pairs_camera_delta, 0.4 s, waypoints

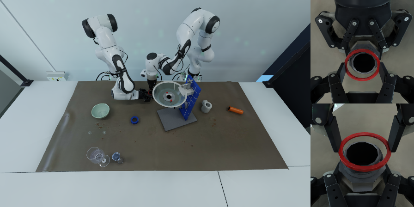R -34 -74 1118, 83 -3 56, 38 76 -53, 67. L -28 -102 1077, -1 60 80, -36 -75 55, 66. Camera 878, 2 -59 -81

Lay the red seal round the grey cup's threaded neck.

R: position x=+0 y=+0 z=+0 rotation rx=+0.1 ry=+0.0 rz=+0.0 grip=-40 | L: position x=-3 y=+1 z=+3 rotation rx=+0.8 ry=-0.2 rz=+0.2 grip=-40
